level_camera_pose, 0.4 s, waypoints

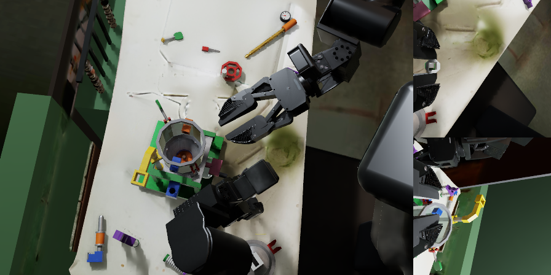R 44 819 272, -85 35 -40, -41 6 91, 23. L 97 966 165, 42 87 25, 51 0 -86, 19. Camera 1105, 0 96 30, 100 0 0
R511705318415535460459506591023 L524742291542587525551500414019

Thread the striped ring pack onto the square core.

R520709313429542444446517582023 L524743291543587525551500414005
